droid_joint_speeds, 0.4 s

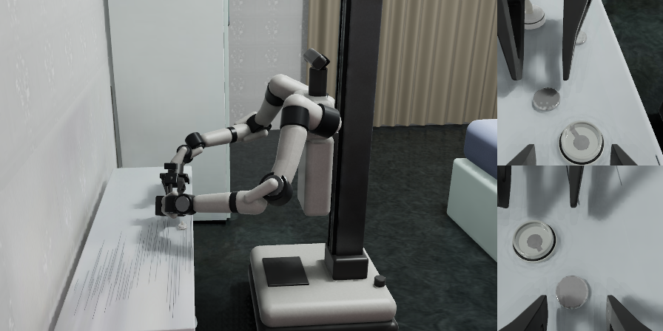R joints -21 40 -30 -105 8 24 -59, 530 -52 21, 10 73 -67, 99 -14 -1, 31. L joints -22 33 -30 -86 14 -2 -74, 517 25 27, -12 -89 -45, -99 13 0, 39. Torso joints 243. Base. Camera 416 1811 826, -8 -94 -34, -100 9 0

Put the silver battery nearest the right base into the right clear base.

[0.00, -0.01, 0.00, 0.00, 0.00, -0.01, 0.01, 0.64, 0.00, 0.00, 0.00, 0.00, 0.00, 0.00, 0.00, 0.57, 0.000, 0.000, 0.000, 0.000]
